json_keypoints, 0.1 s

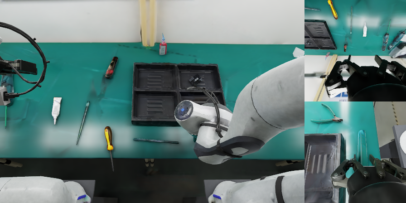R 246 -280 26, -1 -50 -86, -100 4 -2, 54. L 349 392 390, 47 1 -88, -1 100 0, 88. Camera 2 -6 847, 47 -1 -88, 0 -100 1
{"right": {"points": [247.3, -219.7, 130.2, 283.6, -281.7, 27.1, 209.4, -278.6, 25.9]}, "left": {"points": [293.0, 391.5, 495.6, 348.3, 446.2, 389.5, 349.9, 338.3, 389.6]}}

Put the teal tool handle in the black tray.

{"right": {"points": [248.9, -219.3, 126.1, 284.0, -281.5, 22.8, 209.7, -278.1, 22.3]}}
